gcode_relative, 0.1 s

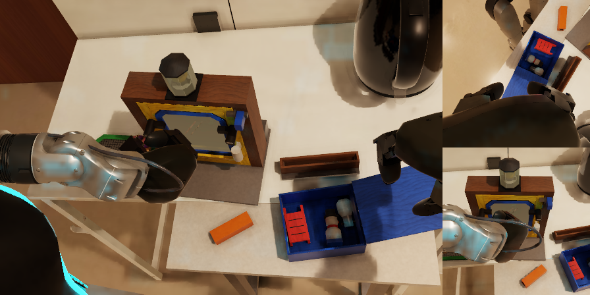R 253 -267 187, -25 25 -93, 74 67 -2, 35, tips -30 62 127, -28 105 123, -56 44 54. L 292 99 141, 70 60 -39, 1 -56 -83, 31, tips 7 67 131, 4 105 135, 43 41 59. Camera 22 -196 708, 44 27 -86, 21 -96 -20

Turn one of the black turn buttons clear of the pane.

T1 G91 G1 X0.0 Y0.0 Z0.0 A0.0 B0.0 C0.0 S31.6
T2 G91 G1 X2.1 Y-1.5 Z1.1 A1.1 B-0.4 C-1.3 S33.1
